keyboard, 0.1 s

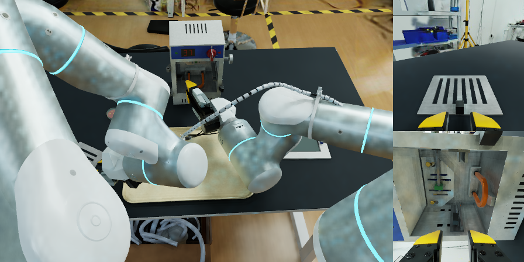R -20 741 759, -41 1 91, 0 100 -1, 32. L -285 833 515, -77 52 38, 44 1 90, 26. Camera 857, 1 79 62, 100 -1 0

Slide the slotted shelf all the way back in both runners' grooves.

L> a2 f1 w1
